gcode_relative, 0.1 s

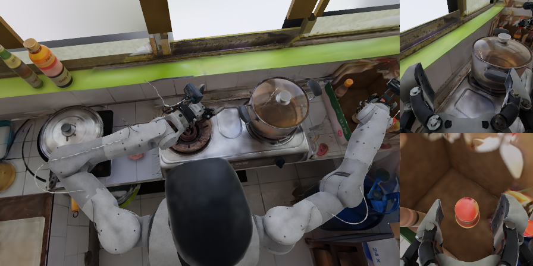R 541 -810 213, 60 -63 -50, -72 -69 0, 71. L 474 -52 386, 61 -80 0, -80 -61 0, 108. Camera -8 -5 1207, 38 1 -93, -1 -100 -2

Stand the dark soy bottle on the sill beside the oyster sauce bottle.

T1 G91 G1 X1.6 Y-1.0 Z-3.5 A0.0 B0.0 C0.0 S70.6
T2 G91 G1 X0.0 Y0.0 Z0.0 A0.0 B0.0 C0.0 S108.4
